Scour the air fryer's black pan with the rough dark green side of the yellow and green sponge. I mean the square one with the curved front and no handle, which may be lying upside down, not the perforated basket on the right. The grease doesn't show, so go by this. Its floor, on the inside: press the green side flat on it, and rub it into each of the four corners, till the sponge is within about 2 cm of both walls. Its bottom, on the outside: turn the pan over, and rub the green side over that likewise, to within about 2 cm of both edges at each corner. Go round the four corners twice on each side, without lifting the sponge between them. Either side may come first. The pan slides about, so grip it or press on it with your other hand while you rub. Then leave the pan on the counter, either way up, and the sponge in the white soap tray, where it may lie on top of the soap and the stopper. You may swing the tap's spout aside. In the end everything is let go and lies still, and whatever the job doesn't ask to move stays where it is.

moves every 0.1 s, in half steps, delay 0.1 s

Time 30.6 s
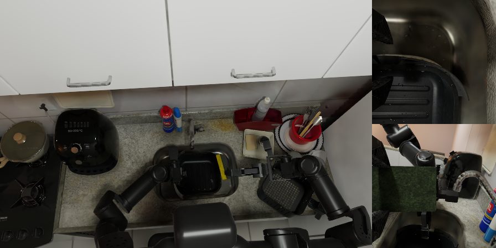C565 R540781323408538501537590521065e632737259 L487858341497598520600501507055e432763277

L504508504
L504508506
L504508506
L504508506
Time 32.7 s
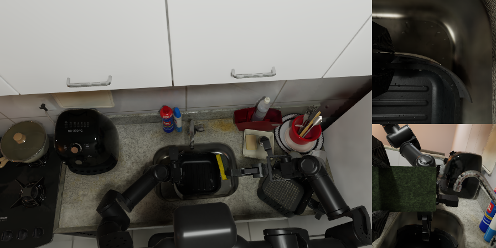C565 R540781323408538501537590521065e632737259 L487862342498598519600500507027e434763278

L496452498501500490490
L494446500501500490490
L486436501502500492490
L480430499
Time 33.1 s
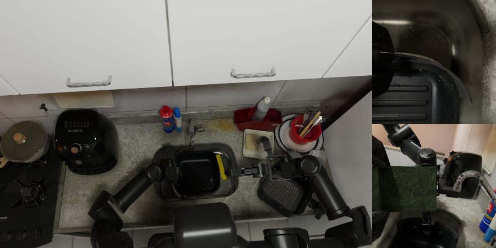C565 R540781323408538501537590521065e632737259 L485853341503598519600495507027e427762275

L476424499
L476422499
L474422500e467488486
L474422498e469486488
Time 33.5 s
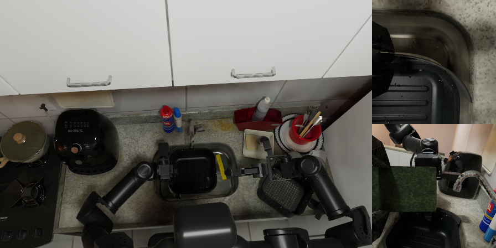C565 R540781323408538501537590521065e632737259 L479839340504598520600495507027e419759273

L478420499
L476420499
L476418501
L474416502
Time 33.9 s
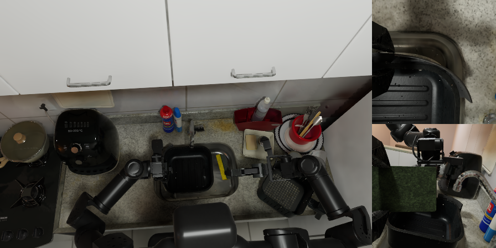C565 R540781323408538501537590521065e632737259 L474825338504598519600495507027e412755271

L486446505e467466508
L498476508e481476509
L504494502
L506494500
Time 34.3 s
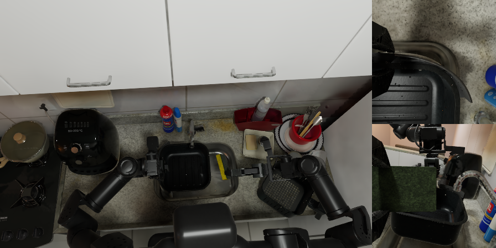C565 R540781323408538501537590521065e632737259 L471817338504598520600495507027e407750272

L506494502
L504494502
L504496504
L502496502
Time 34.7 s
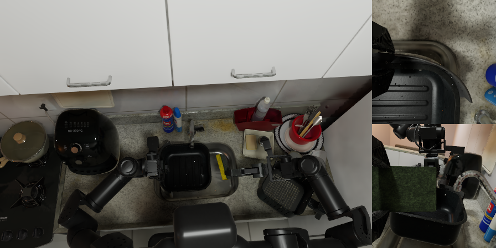C565 R540781323408538501537590521065e632737259 L471817338504598520600494506027e407750272

hold
hold
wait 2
L488502495
L479502491
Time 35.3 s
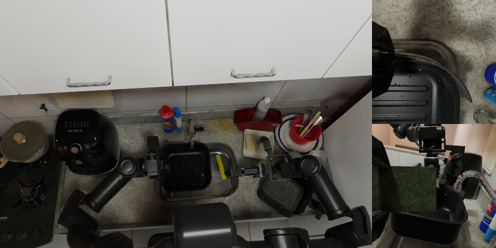C565 R540781323408538501537590521065e632737259 L471816338505598521600494507027e407750272

L471506488500500504490
L471506486e470470496
L471506484e468466496
L467502488500502504490
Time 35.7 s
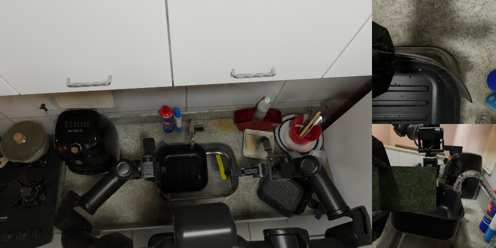C565 R540781323408538501537590521065e632737259 L466817336504598520600494507027e403747270

L471504488
L483504491
L481504489498500504490
L477504489e480476497
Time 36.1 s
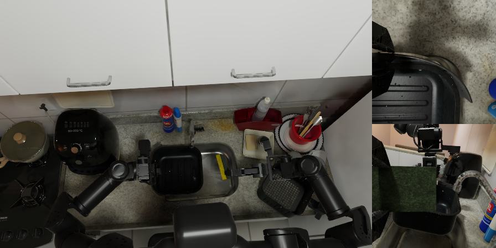C565 R540781323408538501537590521065e632737259 L461817335503598520600496506027e399743268

L471506486e476470493
L467504488500502504490
L469504488
L471504486
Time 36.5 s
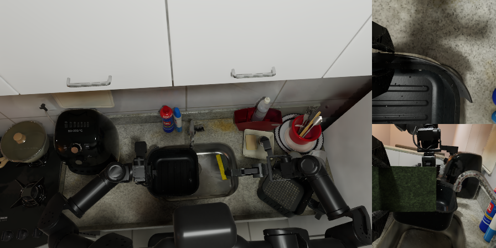C565 R540781323408538501537590521065e632737259 L456818332502598520600497506027e395739266

L469506486500500504490
L479504491
L481504489
L477504487
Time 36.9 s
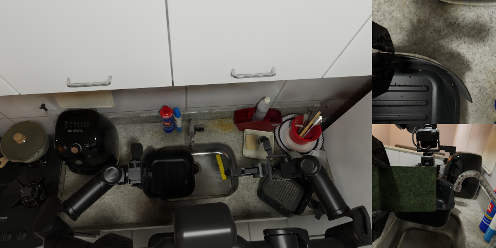C565 R540781323408538501537590521065e632737259 L452818331500598520600498506027e393737264

L469506486500502502490
L469506486
L471504484
L469504484
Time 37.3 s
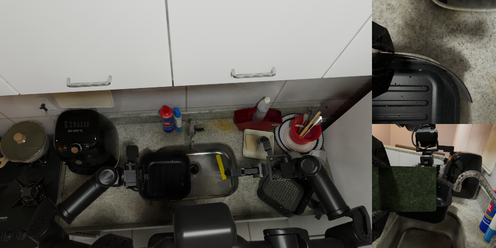C565 R540781323408538501537590521065e632737259 L446818329500598520600498505027e390734261

L469506486498502504490
L479504491
L479504491
L473504488
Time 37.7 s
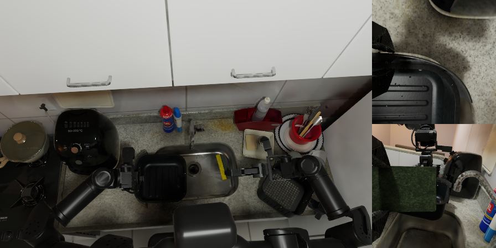C565 R540781323408538501537590521065e632737259 L442819327500598520600500504027e388731258

L467506486
L469506484
L469504484
L467504484
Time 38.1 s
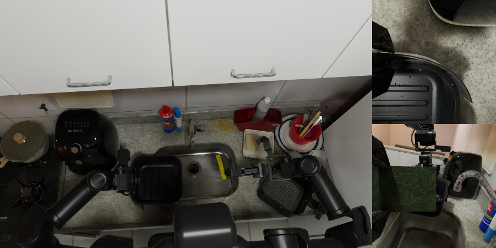C565 R540781323408538501537590521065e632737259 L437819325500598520600500504027e386728255

L469504484
L479504489
L479506489
L475506486500502500490
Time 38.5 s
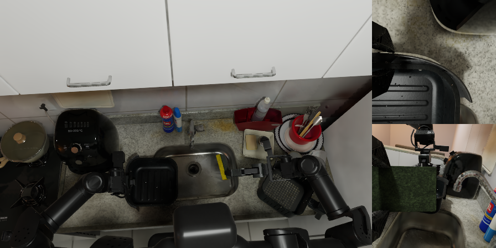C565 R540781323408538501537590521065e632737259 L432820323500598520600500504027e384724253

L465506484
L467504484
L469504484
L471504486
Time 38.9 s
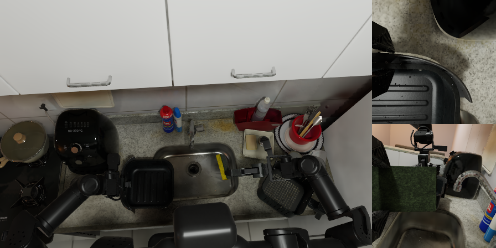C565 R540781323408538501537590521065e632737259 L427820320500598520600499503027e382720250

L473506486498502502490
L479504489
L479506489
L481508491
